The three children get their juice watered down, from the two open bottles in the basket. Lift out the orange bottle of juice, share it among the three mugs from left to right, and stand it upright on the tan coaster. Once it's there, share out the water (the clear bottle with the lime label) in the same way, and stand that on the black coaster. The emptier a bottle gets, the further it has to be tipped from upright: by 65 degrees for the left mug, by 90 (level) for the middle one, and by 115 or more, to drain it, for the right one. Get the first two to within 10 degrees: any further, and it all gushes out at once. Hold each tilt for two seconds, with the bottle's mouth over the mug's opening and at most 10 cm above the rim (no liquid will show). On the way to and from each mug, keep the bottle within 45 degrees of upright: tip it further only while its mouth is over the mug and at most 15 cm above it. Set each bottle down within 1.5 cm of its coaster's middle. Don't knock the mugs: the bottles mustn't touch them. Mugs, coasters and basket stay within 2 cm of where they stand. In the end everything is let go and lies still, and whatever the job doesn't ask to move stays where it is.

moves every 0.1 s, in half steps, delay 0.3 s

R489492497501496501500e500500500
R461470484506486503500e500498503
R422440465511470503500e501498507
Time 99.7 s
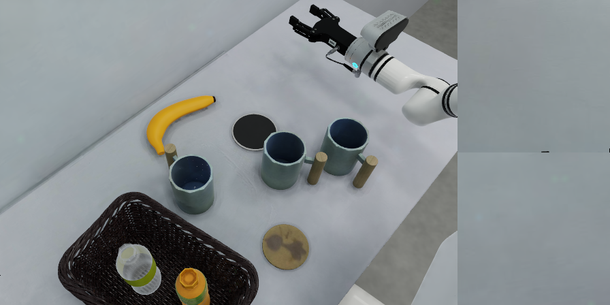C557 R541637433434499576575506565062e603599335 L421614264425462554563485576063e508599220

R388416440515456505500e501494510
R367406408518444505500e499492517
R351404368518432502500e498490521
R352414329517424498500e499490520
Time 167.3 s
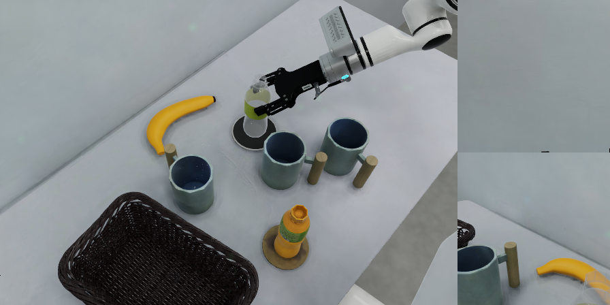C557 R513648378414550492491500600054e595556369 L421614264425462554563485576063e508599220

hold
R499500499500500500514
R499500499500500500509
R500500500500500500507
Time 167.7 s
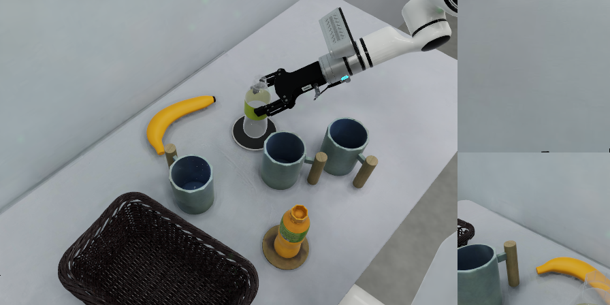C557 R513649378414550492491500600054e594557369 L421614264425462554563485576063e508599220

hold
hold
hold
hold
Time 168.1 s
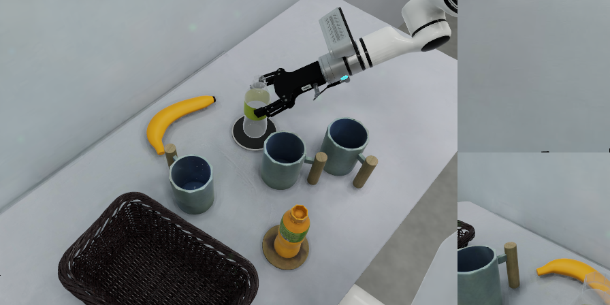C557 R512648378413550492491500600061e594557369 L421614264425462554563485576063e508599220

R506496500
R511492500
R522480504
R529472506
R539464507
R545460508
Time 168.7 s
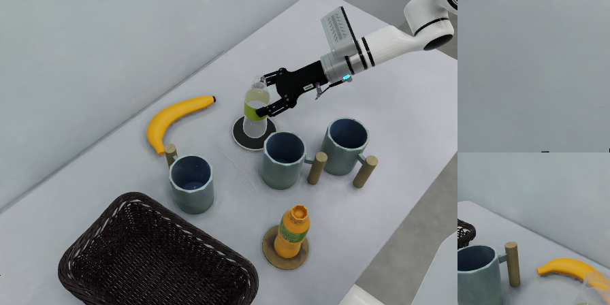C557 R514647378414550492491500600061e595555370 L421614264425462554563485576063e508599220

R542454507
R536450507
R528452507
R524456508
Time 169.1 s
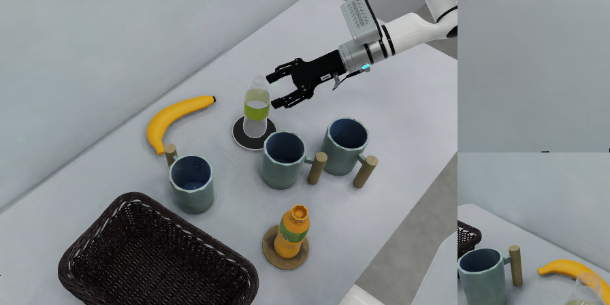C557 R521641378414550492491500600061e600548372 L421614264425462554563485576063e508599220

R514472503
R504488502
hold
hold
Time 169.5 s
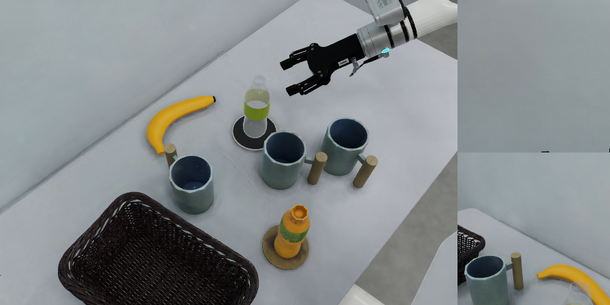C557 R527632379414550492491500600061e604540372 L421614264425462554563485576063e508599220

hold
hold
hold
hold
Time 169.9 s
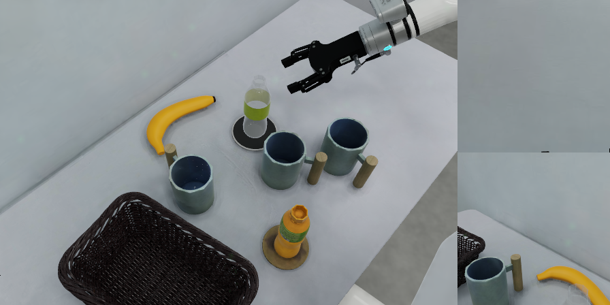C557 R527632379414550492491500600061e604539372 L421614264425462554563485576063e508599220

hold
hold
hold
hold
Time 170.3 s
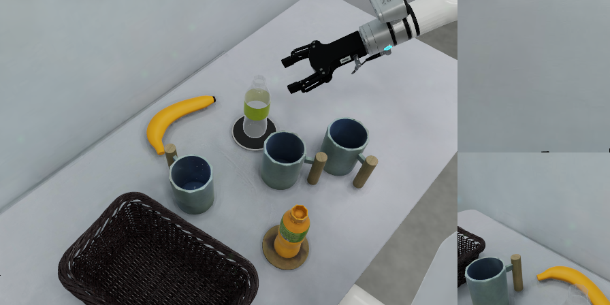C557 R527631379414550492491500600061e604539372 L421614264425462554563485576063e508599220

hold
hold
hold
hold
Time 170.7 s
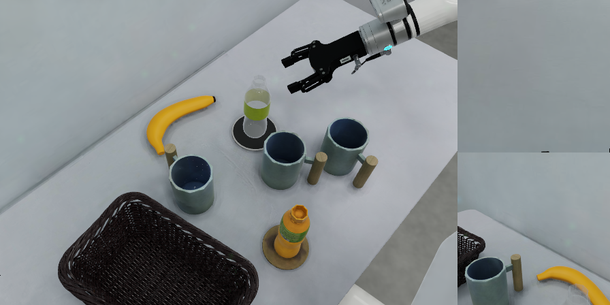C557 R527631379414550492491500600061e604539372 L421614264425462554563485576063e508599220

done
